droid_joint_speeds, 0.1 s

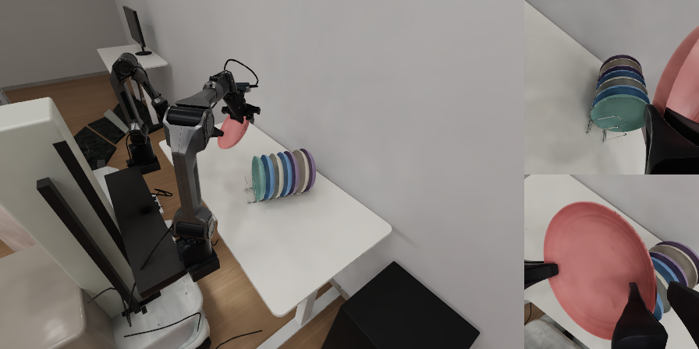R joints 45 96 -87 -16 51 11, 351 -15 362, 51 26 -82, 60 -79 13, 37. L joints -20 88 -13 19 -57 -65, 300 132 248, 76 -59 -28, -12 -54 83, 5. Camera -91 -764 805, 44 64 -64, 83 -56 0

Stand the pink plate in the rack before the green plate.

[0.01, 0.00, -0.01, 0.00, 0.01, 0.01, 0.64, 0.00, 0.00, 0.00, 0.00, 0.00, 0.00, 1.00]
